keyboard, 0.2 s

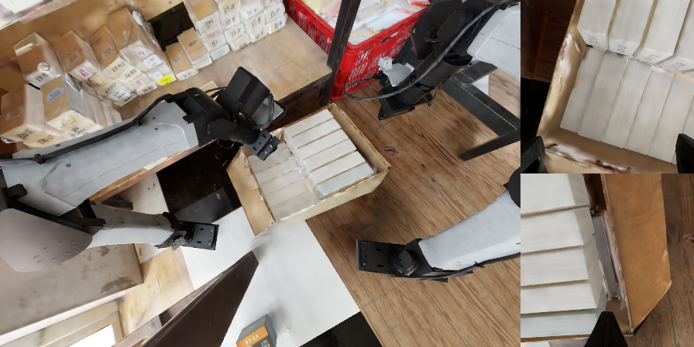R 283 454 303, -11 99 7, 96 9 27, 0. L -55 440 248, 30 91 29, 67 2 -74, 84. Camera 567, -14 94 30, 99 15 0

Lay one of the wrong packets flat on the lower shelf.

R> a9 f17 w11 k2 q2 j1 L> d18 f16 s1 e4 x1
